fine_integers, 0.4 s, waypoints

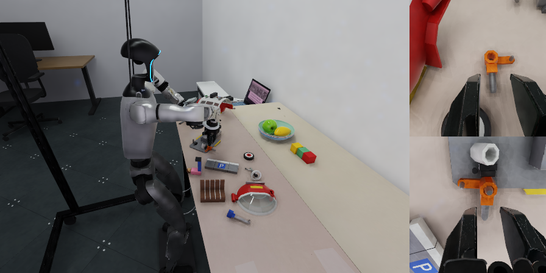R 286 -60 46, -2 3 -100, 73 69 1, 20. L 274 215 43, 64 -48 -60, -63 -77 -6, 26. Camera 69 -845 587, 20 83 -53, 97 -23 0
28637,-6022,4621,-12315,-28560,-344,1955,27422,21539,4325,24449,-9123,12512,2597

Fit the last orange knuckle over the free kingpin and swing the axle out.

28615,-6039,4641,-12299,-28543,-389,1921,26827,22334,4057,24585,-7928,12338,2589
